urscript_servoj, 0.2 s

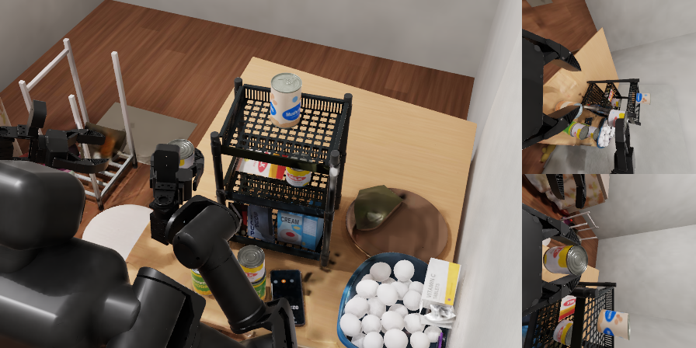R joints -23 -31 22 -147 -76 53 -58, 463 -57 367, 92 33 -19, 32 -94 -6, 65. L joints -57 85 -64 -130 77 14 -8, 459 141 305, 56 -75 -35, -80 -60 0, 76. Camera -389 -563 1337, 64 23 -73, 34 -94 0
servoj([-0.3955, -0.5396, 0.3772, -2.5721, -1.3239, 0.9173, -1.0116]) # right
rq_move(80) # right
servoj([-0.9891, 1.4886, -1.1149, -2.2743, 1.3387, 0.2381, -0.1379]) # left
rq_move(49) # left

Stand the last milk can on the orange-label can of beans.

servoj([-0.3247, -0.5135, 0.5157, -2.4865, -1.1173, 0.7997, -1.0378]) # right
rq_move(126) # right
